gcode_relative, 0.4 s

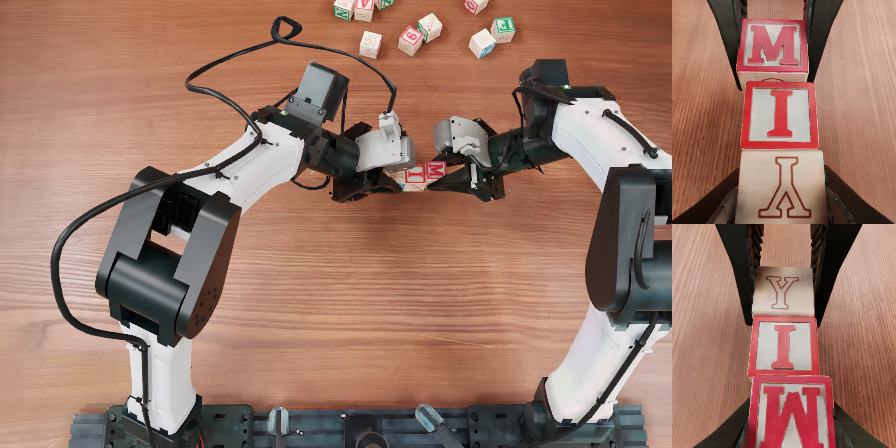R 356 -116 72, -3 78 -63, 100 -1 -5, 29. L 352 -53 67, -5 -77 -64, -100 1 7, 29. Camera 28 30 877, 30 0 -95, 0 -100 0

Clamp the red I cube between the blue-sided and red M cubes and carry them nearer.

T1 G91 G1 X-22.9 Y-0.4 Z-29.9 A-0.2 B0.2 C0.0 S17.8
T2 G91 G1 X-22.8 Y-0.7 Z-32.5 A0.3 B-0.2 C-0.1 S18.1
